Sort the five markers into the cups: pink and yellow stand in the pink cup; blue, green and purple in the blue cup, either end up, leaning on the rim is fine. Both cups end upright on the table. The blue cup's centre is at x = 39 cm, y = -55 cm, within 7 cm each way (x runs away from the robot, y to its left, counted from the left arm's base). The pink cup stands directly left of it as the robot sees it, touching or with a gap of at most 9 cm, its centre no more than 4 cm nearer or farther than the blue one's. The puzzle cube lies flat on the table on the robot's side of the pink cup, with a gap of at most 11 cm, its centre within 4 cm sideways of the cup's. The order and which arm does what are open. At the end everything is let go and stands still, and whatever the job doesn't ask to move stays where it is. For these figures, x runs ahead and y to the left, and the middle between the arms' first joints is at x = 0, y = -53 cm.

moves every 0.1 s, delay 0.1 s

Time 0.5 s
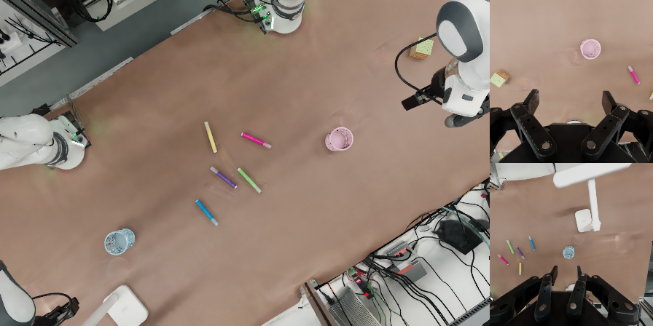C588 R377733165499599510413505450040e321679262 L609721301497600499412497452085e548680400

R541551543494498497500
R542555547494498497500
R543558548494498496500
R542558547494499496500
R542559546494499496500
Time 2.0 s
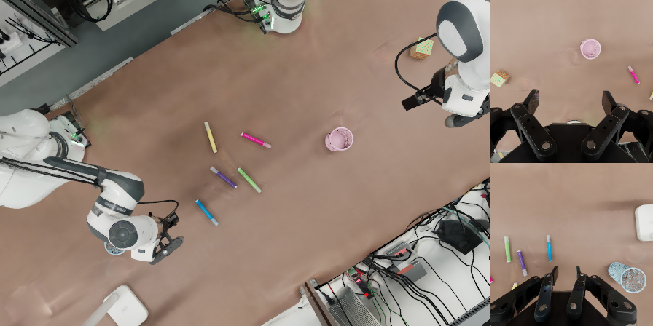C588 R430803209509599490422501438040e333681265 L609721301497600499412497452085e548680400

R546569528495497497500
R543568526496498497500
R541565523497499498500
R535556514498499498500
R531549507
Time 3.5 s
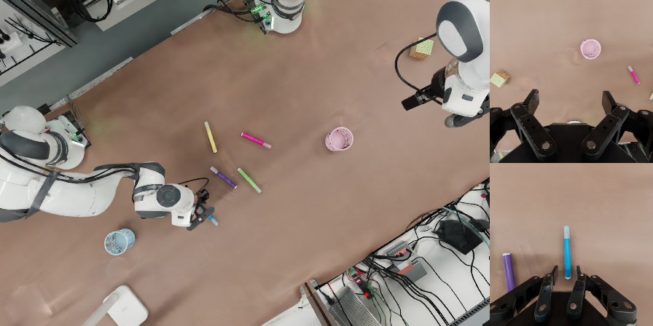C588 R449840221513598484424500435040e359696250 L609721301497600499412497452085e548680400

hold
hold
hold
hold
R501506500
R502512499
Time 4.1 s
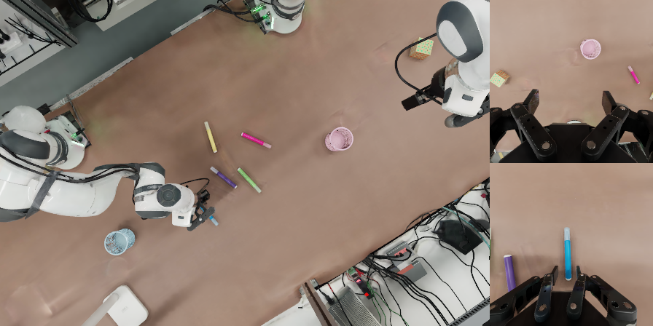C588 R449840221513598484424500435040e359697250 L609721301497600499412497452085e548680400

R501516500
R500518500
R500516501
R500511501
R501507500 L494504499501500500460
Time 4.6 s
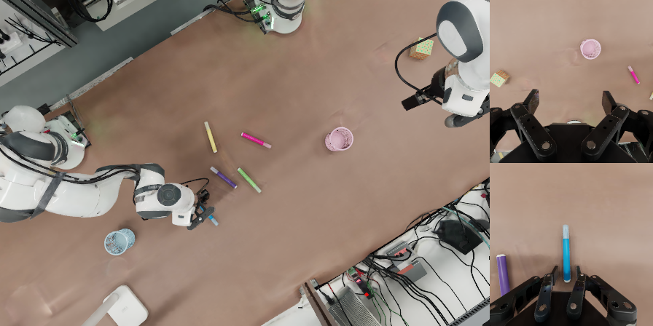C588 R448844221513598484424500435040e361698250 L609721301497600499412497452085e547680400

R502504500 L488508498501500500460
R502502499 L475516497503501501460
R502502500 L463523495504501501470
R501502500 L448533494505501502484
R501503500 L437539494506501502495
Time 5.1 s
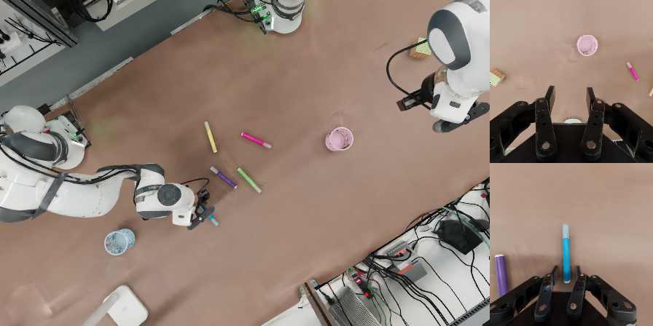C588 R448844221513598484424500435040e362699250 L600727299495600503411497454040e546680399

R501503500 L428545495507501501500
R501502500 L423548497507502501500
R501501500501500500460 L421549498507502501500
R500500500501500500460 L422549499507502501500
R499500500501500500462 L423549499507501502500
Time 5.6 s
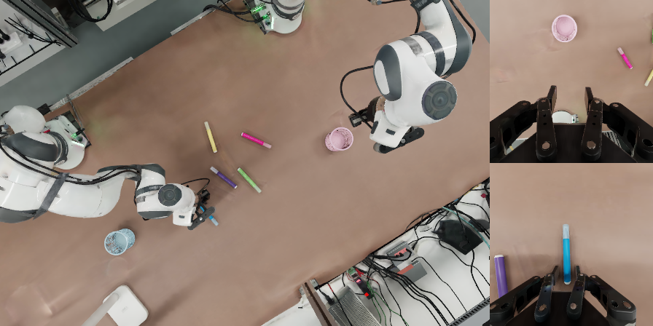C588 R449844220514598484424500435022e362699249 L572746294492598515409499458040e543679398

R498501501501500501478 L424549498506501502500
R496493502501500501486 L424551495506501503500
R496487501501500501486 L424553492507501504500
R492473500502498503486 L424554490508501504500
R488459499504497505490 L424555488508501504500
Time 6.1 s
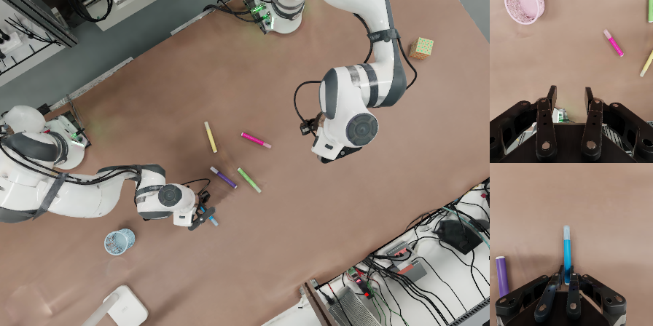C588 R450844220514598484424500435014e360698250 L543765293490596526408501462040e540681393

R474442495507495511490 L424556486508500504500
R463430491508493514490 L424556486508500504500
R448425488511490519490 L424555486508501505500
R437426488514488523490 L424554485508501505500
R430433488518486526490 L424553482509501505500
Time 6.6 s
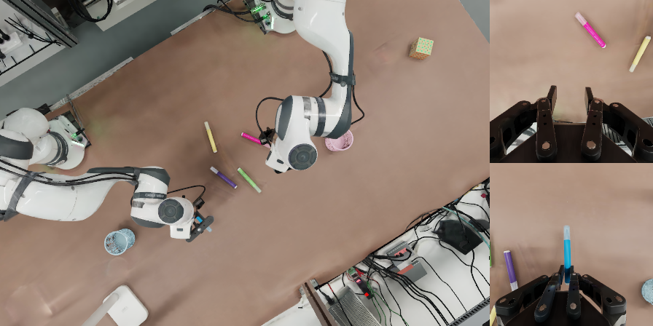C588 R438823213496600492429491430014e350691250 L514788291488592537406502466040e538687378

R429440490521485527490 L424553481509500505500
R429448490523484527490 L424554479509500505500
R431454491524484527490 L424556479509500505500
R431459491525485527490 L425558479509500504500
R431463489526485527490 L426559479508501504500
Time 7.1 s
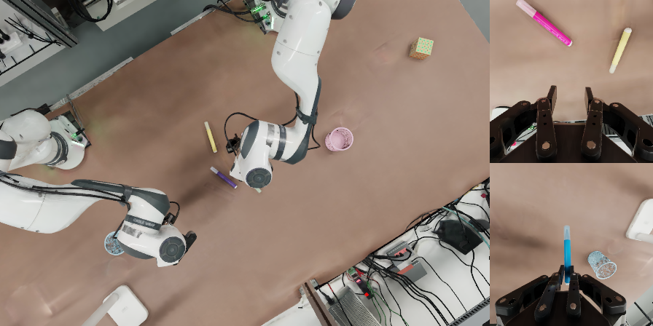C588 R409803204458590508447483417014e344688250 L487810288485587548405501469040e534701359

R430468484525485528490 L432559479507500503500
R429472480525484529490 L438558480506500502500
R432477480524485527490 L451552481504500501500
R436480481524486526490 L462546483
R445485485521488522490 L478535485
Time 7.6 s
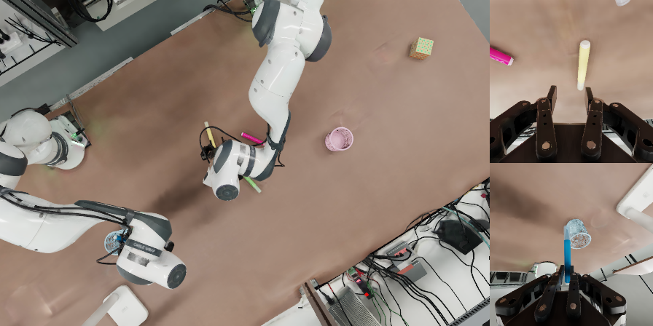C588 R381792195426564517467487406014e347692243 L464832285483582555404499471040e526721344

R452488489519490519490 L488525487
R466494495516492513490 L496513488
R476497499514494510490 L499504490
R486496503512496505490 L500500491
R492494506510497503490 L501498493
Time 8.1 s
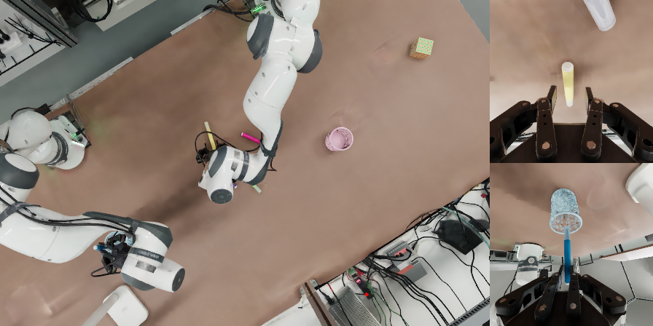C588 R368793189414547517477493403014e350696238 L461839283482581556405499470040e523729341

R496492507509498501490 L501499494
R497490507508498500490 L501500495
R497490507508498500490 L500500497
R497491507508498500490
R498492507507499500490
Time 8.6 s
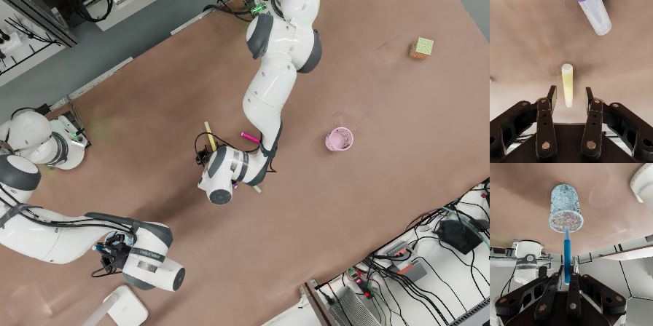C588 R367792190413546518478496402014e350697237 L461838282483582554405500470040e522730341

R499494506505500500490
R500497505
R500499504
R500500503
R500500503
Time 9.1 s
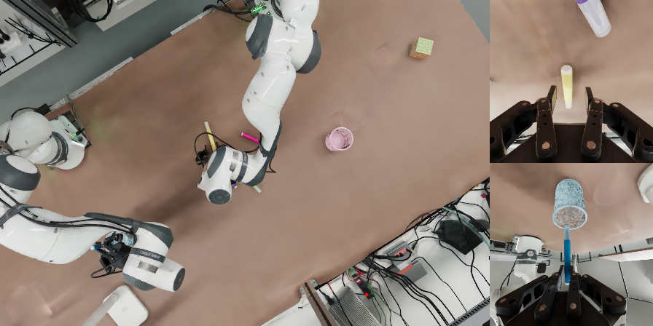C588 R367791190412544519479500402014e350697237 L461839282483582554405501470040e522730341

R500500503
R501500503
R501500504
R501500503
R500500502
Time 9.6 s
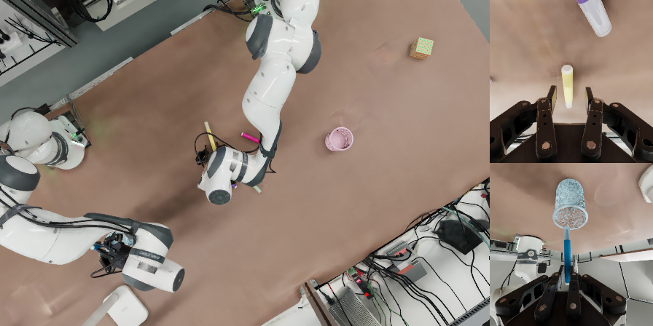C588 R367791191413545520479501402014e350697237 L461838282483582555405501470040e522730341

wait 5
L502505499
L503511499
L504515500
L504517501
L502514500
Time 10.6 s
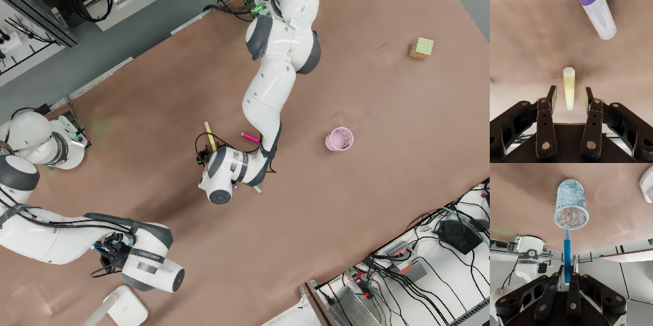C588 R367791191413545520478501402014e350697237 L462841283484581556405502470040e522731340

L501511499
R499509500 L501507497
R498517499 L501505497
R498532498 L501504497
R500546498 L501504497
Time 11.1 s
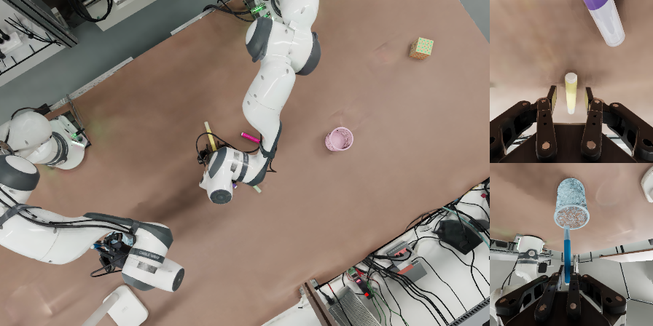C588 R366792192413545520479501402014e350698236 L462843283484581556405502470040e522732340

R500556498 L501504498
R501561498 L501503500
R501556498 L501502501
R501548497 L501501502
R502534496 L501500502501500501460
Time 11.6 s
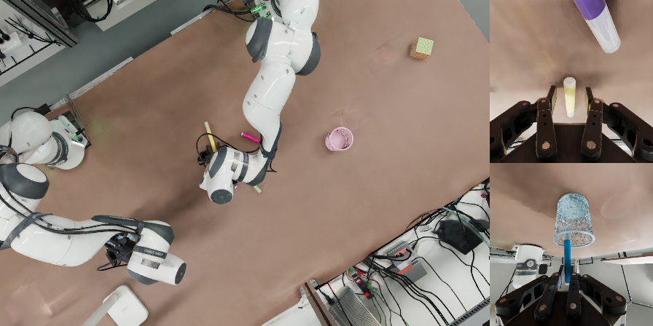C588 R365810193413545521477502403014e353702232 L462844282483582554405501470040e522732340

R502524495 L501499502501500501460
R503515494497498499490 L501499501501500501461
R503510493497498499490 L500498501501500501475
R503508494497498500490 L500492498501500501486
R502507494 L501486495501500500486
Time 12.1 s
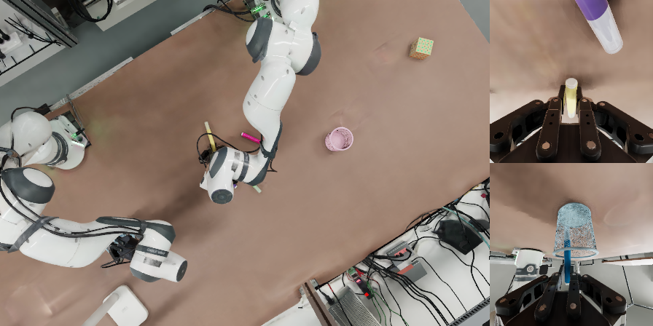C588 R365814193413545522477502403014e354705230 L462844282483582555404500470014e522732340

R502508494498498500518 L503473489499502502486
R502509494498498500518 L506459484497504503490
R501507495498498500518 L516442480494508505490
R500505495499498501508 L525430478491512506490
R503500495 L539423480488517509490
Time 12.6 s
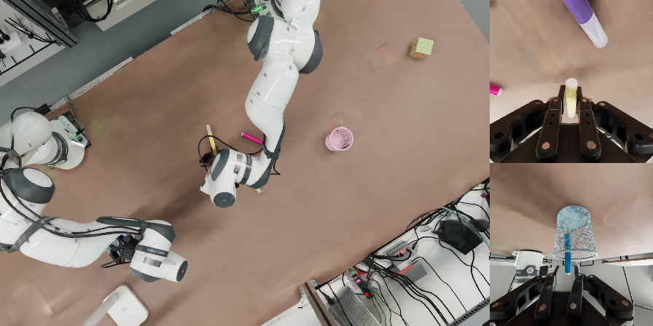C588 R366815193414546521477501403032e354705230 L467830274482585549403492479014e526725343

R507495496 L551422484485521510490
R519488499 L562428493482524512490
R531480503 L569434501480526512490
R549477513498499499500 L575443508479527513490
R563478522498501497500 L577449513478528512490
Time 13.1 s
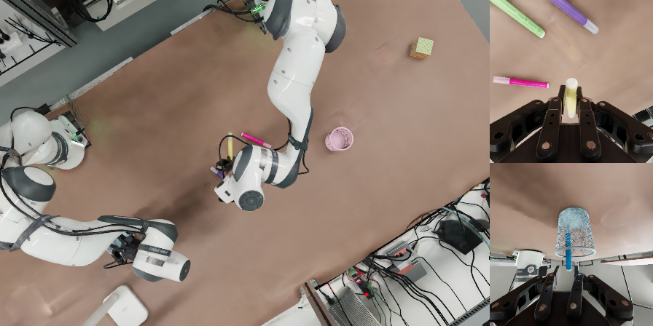C588 R372811193414547519479500402032e356705232 L488807266480592535404474511014e537709352

R575484532496504493500 L578455517478527513490
R580490536495506490500 L576458519478527514490
R582498537493508486508 L576462521478526515490
R582503538491510483508 L576465521478526515490
R582508537489512479508 L576469521478526515490
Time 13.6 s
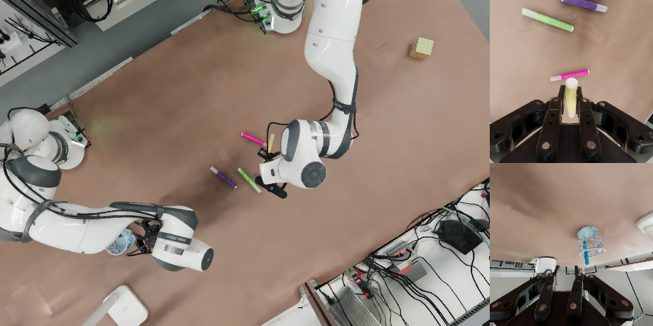C588 R403807208425564518471493405040e361705238 L524792269470594515426467558014e549691372

R582510538488513476500 L575471520478526515490
R580510538488513475500 L573475519477526515490
R578508540487512475500 L573477518477525516490
R575509541486512475500 L573482520477526516490
R572511544486512475500 L573484522478526517490
